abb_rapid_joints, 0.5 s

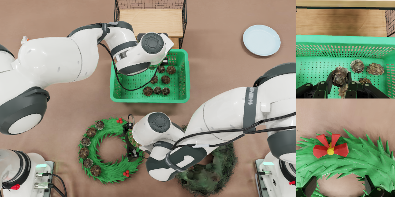R joints 68 33 13 -123 17 180 142, 91 123 32, -7 41 -91, -98 -19 0, 89. L joints -61 32 9 -106 20 147 -70, 444 0 96, 32 -2 -95, 0 -100 2, 31. Camera -83 5 1051, 36 1 -93, -1 -100 -2
T_ROB_R: MoveAbsJ [68.2,33.4,13.4,-123.4,16.8,179.8,141.5], vmax, fine, tool0;
T_ROB_R: g_MoveTo 89.0;
T_ROB_L: MoveAbsJ [-61.3,31.7,8.6,-106.2,19.7,147.4,-70.2], vmax, fine, tool0;
T_ROB_L: g_MoveTo 31.5;

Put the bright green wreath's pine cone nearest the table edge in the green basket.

T_ROB_R: MoveAbsJ [68.5,34.8,13.1,-123.1,16.5,180.0,141.3], vmax, fine, tool0;
T_ROB_L: MoveAbsJ [-61.4,39.3,9.6,-102.9,20.0,152.0,-72.5], vmax, fine, tool0;
T_ROB_L: g_MoveTo 0.0;
